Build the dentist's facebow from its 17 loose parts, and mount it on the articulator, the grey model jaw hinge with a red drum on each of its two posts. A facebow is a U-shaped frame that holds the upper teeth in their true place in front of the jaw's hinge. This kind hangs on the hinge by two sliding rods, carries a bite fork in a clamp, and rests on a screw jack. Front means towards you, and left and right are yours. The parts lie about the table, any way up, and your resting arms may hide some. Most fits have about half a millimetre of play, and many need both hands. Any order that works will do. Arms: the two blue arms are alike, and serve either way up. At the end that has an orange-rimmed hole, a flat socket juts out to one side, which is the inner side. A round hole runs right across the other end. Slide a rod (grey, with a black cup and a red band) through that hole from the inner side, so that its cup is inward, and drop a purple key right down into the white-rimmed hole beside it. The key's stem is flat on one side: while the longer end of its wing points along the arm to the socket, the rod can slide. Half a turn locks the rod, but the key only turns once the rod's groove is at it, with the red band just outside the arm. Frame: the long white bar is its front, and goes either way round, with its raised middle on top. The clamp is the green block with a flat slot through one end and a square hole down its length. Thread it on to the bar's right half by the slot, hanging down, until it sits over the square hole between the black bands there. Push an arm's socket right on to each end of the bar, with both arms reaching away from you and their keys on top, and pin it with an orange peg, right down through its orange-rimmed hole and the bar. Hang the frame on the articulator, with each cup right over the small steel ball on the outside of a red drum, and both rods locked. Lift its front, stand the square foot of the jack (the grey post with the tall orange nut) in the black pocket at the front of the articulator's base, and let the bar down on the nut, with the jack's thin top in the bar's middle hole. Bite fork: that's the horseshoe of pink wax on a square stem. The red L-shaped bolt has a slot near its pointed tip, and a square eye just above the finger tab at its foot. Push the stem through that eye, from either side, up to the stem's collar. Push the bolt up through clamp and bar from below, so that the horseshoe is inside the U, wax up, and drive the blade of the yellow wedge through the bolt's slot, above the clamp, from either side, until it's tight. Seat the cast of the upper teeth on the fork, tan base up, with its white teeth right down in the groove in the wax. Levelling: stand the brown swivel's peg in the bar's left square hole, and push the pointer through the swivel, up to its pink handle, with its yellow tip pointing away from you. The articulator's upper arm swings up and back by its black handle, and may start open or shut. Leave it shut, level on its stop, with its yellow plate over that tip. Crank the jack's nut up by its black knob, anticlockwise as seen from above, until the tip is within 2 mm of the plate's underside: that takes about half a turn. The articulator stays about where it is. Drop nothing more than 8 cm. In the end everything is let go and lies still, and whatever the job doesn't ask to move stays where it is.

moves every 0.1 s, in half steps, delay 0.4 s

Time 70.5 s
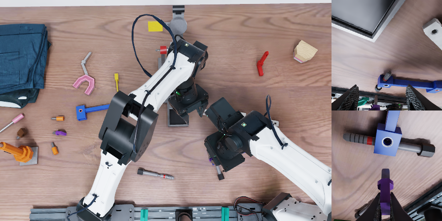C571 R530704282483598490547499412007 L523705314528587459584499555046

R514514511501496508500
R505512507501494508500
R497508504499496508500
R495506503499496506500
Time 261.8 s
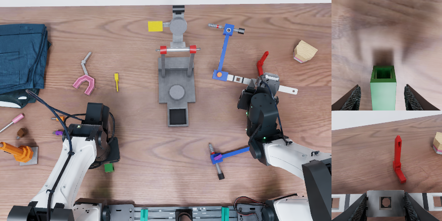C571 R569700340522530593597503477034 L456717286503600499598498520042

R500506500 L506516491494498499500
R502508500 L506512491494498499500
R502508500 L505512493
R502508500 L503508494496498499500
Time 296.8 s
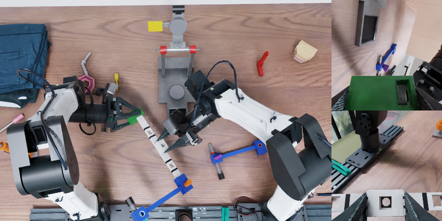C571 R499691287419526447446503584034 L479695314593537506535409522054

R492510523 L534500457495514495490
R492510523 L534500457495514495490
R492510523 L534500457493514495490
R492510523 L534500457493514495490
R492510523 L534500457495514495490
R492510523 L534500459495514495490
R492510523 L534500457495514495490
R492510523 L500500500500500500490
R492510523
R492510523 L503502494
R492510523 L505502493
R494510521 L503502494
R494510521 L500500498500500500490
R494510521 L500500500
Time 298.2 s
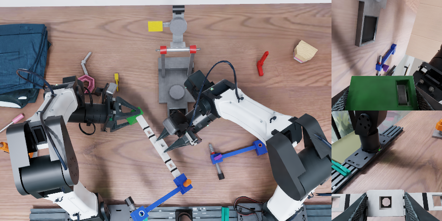C571 R498691287419526447446502584034 L479695314593537506535409522054

R494510521
R494510521
R494510521
R494510521
R494510521
R494510521
R494510521
R494510521
R494510521
R494510521
R494510521
R494510521
R494510521
R494510521
R497522528500504498490 L504496513500510498490
R498534532498506498490 L507492530503518496490
R504534533498502498490 L511490516507516497490
R512532523495498495490 L517488497516510499490
R508526501500496498490 L517480487515502497490
R504526487508496501490 L519478483514500492490
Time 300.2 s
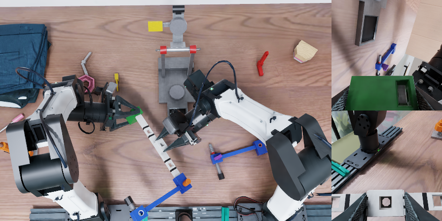C571 R497691289418526448447500585034 L479695315593537502535410527054

R502528486508500501490 L517476487513502494490
R505528485506500501490 L516476491511502494490
R509528506 L513476494509502494490
R513532521499498496490 L513476494509500494490
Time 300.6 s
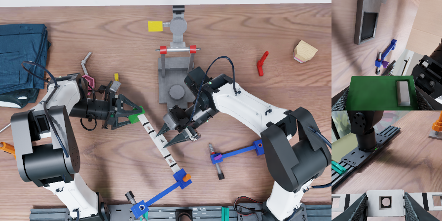C571 R498692290418525448446499584034 L480695314593537500536410524054

R503518505497498493490 L513474496509500494490
R494508491495502493490 L511474498511502494490
R496508489496504491490 L511472498513502494490
R499510492496504491490 L511472498513502494490
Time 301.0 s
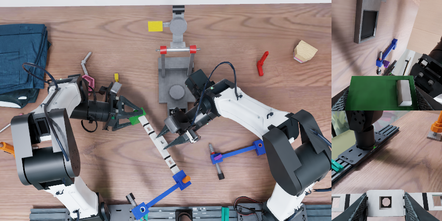C571 R498692290418524448446498584034 L481696313593537500536410524054

R501504496495502493490 L502486498507500495490
R498500498497500495490 L492500501500498498490
L492500501
L491500503
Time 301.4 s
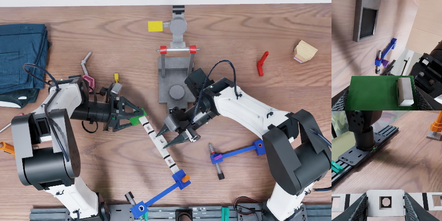C571 R498692290417525450448498585034 L482695313593536499535410524054

L491502504
R498504498 L491502504
R500504498 L491502504
R500504498 L491502504
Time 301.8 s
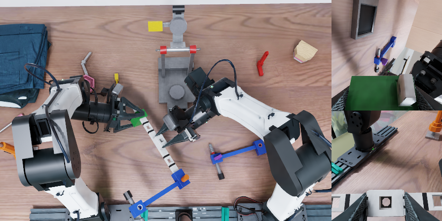C571 R497691290417525450448499585034 L482695312593536498535410525054

R500504498 L491502504
R500504498 L493502505
R500504498 L495500503
L495500503
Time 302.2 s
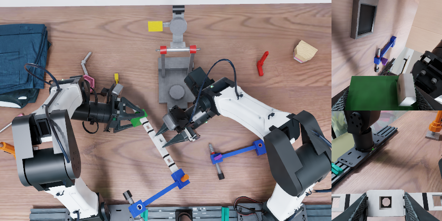C571 R497691290417525450448499585034 L482695312593536498535410524054

L495500503
L495500503
L495500503
L495500503
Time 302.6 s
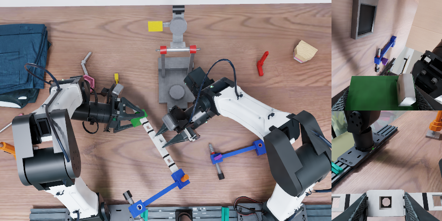C571 R497691290418526450448499585034 L482695312593536498535409524054

L495500503
L497500504
L497500504
L497500504
L511492494505500497490
L526482482510504492490
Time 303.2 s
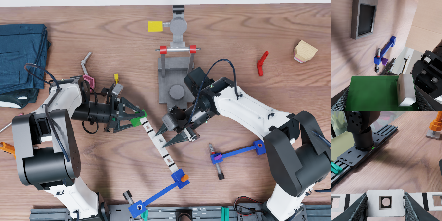C571 R497691290418526450448499585034 L482695312593536498535409523054

L529482477509504494490
L527480474511502496490
L530480469509504497490
L533480465504504499490
L537480462507506497490
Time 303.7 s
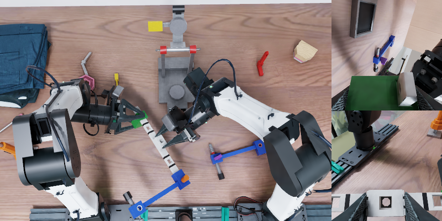C571 R497692290418527449447501585034 L482696310594533499532408524054

L532480469507504497490
L529480473505506497490
L528480479505508497490
L517478495507504497490
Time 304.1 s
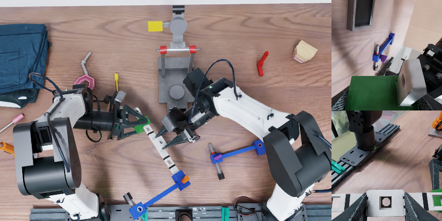C571 R497692289419527449447501585034 L484696307594533501532408523054

L517478497507504497490
L511488498502502498490
L503498496498500502490
L505498497
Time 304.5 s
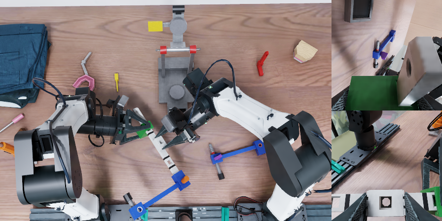C571 R497692289419527449447501585034 L486696303594533499533408523054

L505498497
L505498497
L505498497
L505498497
L505498497
L504498499
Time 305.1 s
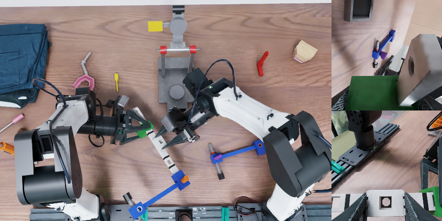C571 R497692290419527449447501585034 L487696303594533499532409524054

L502496498
L502496498
hold
hold
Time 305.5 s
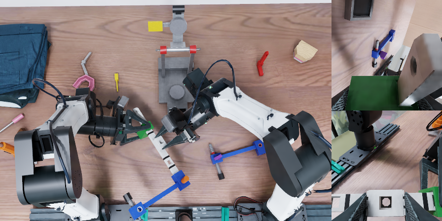C571 R497692289419527449447501585034 L487696303594533499532409526054

hold
hold
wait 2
L504496499508502501490
L509490496514500502490
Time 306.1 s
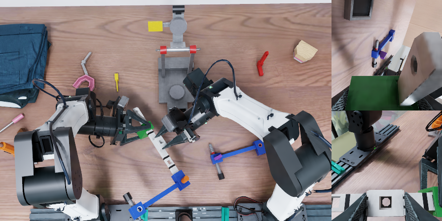C571 R497692289418526449447501585034 L487696303594533499532409525054

L510490492510500502490
L510490490
L512492492505502497490
L512492492505504495490
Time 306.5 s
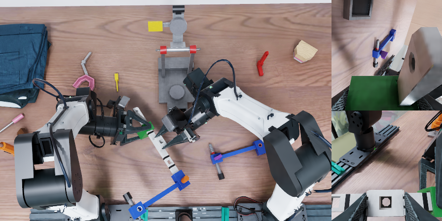C571 R497692290418526449447500585034 L487696303594535500534409522054

L511492494505504495490
L511492494505504495490
L505498495499502494490
L501502494495500493490
